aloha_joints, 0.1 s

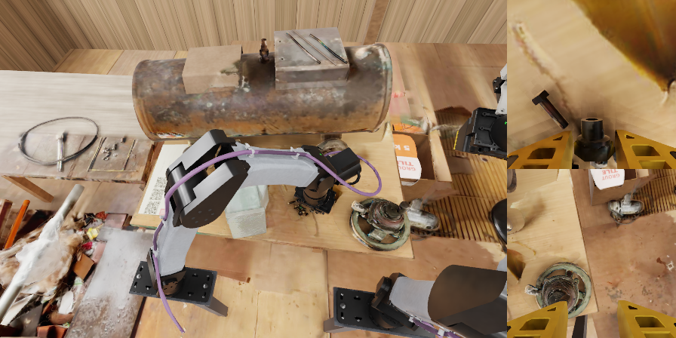R joints -24 77 96 -84 -5 -12, 254 -350 297, 43 -10 -90, -20 -98 1, 29. L joints -56 120 84 -44 -7 -33, 253 -93 15, 19 -8 -98, -38 -92 0, 24. Camera -90 -20 694, 54 14 -83, 14 -99 -7
[-0.981, 2.093, 1.458, -0.760, -0.121, -0.577, 0.26, -0.423, 1.339, 1.676, -1.461, -0.091, -0.209, 0.31]

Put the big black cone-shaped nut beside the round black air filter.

[-0.980, 2.066, 1.466, -0.765, -0.118, -0.577, 0.22, -0.423, 1.339, 1.676, -1.461, -0.091, -0.209, 0.31]
